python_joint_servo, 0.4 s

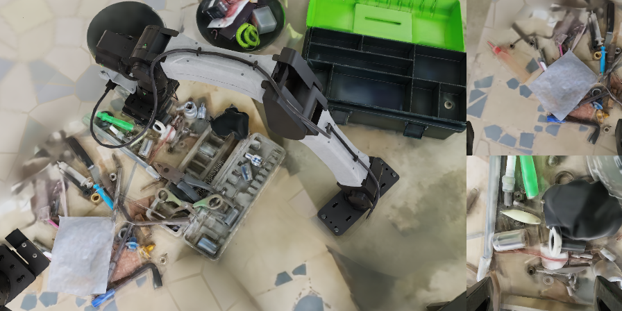R joints 27 130 120 -70 -5 6, 426 -42 116, 12 15 -98, 36 -93 -10, 70. L joints 14 79 100 -85 6 10, 276 320 320, 46 0 -89, 3 -100 2, 98. Camera -3 106 1023, 24 -22 -94, -67 -74 0
right.servo_j([0.463, 2.269, 2.091, -1.219, -0.079, 0.109])
right.gripper.move(0.070)
left.servo_j([0.239, 1.371, 1.754, -1.489, 0.108, 0.183])
left.gripper.move(0.098)

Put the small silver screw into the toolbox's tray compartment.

right.servo_j([0.513, 2.556, 2.407, -1.305, 0.013, 0.147])
right.gripper.move(0.056)
